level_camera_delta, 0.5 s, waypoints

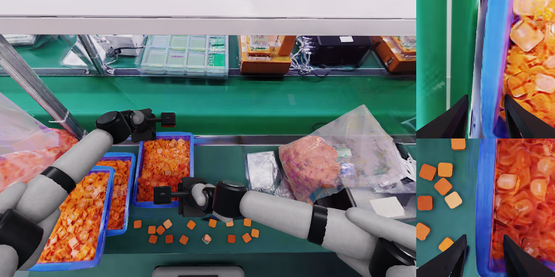R -70 672 164, -47 88 4, -8 -8 99, 37. L -182 674 398, 19 96 21, 11 19 -98, 37. Camera 753, 1 87 49, 100 -1 0

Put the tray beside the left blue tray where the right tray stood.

R500493498500500500501 L498494497498500500501
